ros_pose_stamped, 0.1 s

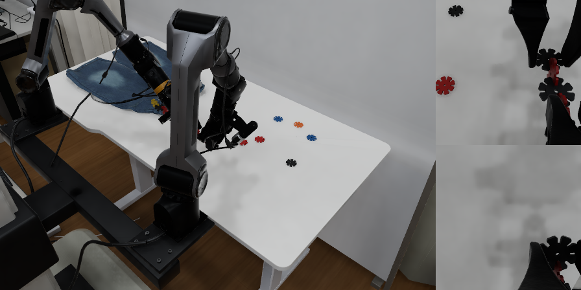R 247 -166 102, -3 22 -97, -100 -8 1, 31. L 238 -95 122, 6 -74 -67, -100 -9 0, 19. Camera -344 -717 794, 56 51 -66, 67 -74 0
right_pose: {position: {x: 0.2467, y: -0.1657, z: 0.1019}, orientation: {x: -0.729, y: 0.676, z: 0.085, w: 0.073}}
right_gripper: {position: 0.0307}
left_pose: {position: {x: 0.2384, y: -0.0954, z: 0.1216}, orientation: {x: 0.674, y: -0.617, z: 0.299, w: 0.275}}
left_gripper: {position: 0.0188}

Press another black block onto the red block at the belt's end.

right_pose: {position: {x: 0.2438, y: -0.1682, z: 0.0999}, orientation: {x: -0.728, y: 0.677, z: 0.086, w: 0.067}}
right_gripper: {position: 0.0000}
left_pose: {position: {x: 0.2379, y: -0.0987, z: 0.1233}, orientation: {x: 0.675, y: -0.615, z: 0.297, w: 0.280}}
left_gripper: {position: 0.0199}
